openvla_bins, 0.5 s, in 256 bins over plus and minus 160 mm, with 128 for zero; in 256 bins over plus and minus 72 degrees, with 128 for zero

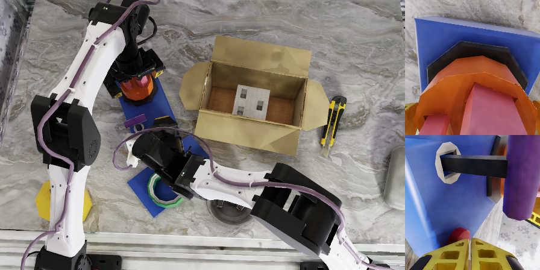R -95 -30 934, -20 -61 77, -12 -76 -64, 0. L -166 -131 960, 1 37 93, 85 -50 19, 92. Camera 935, -2 -35 -94

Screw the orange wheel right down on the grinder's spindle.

128 128 128 128 128 128 0 128 128 128 128 128 129 143
